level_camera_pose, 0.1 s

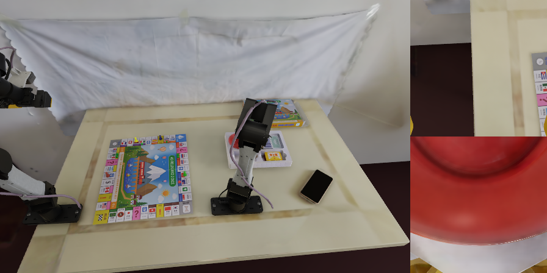R 230 814 694, 1 100 0, 65 -1 76, 39. L -627 535 679, -3 85 52, 100 0 4, 94. Camera 863, 0 72 70, 100 -1 0
R557704424501600500565499576039 L343634420497585552600500504094

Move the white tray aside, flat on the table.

R561707423500600498566501575033
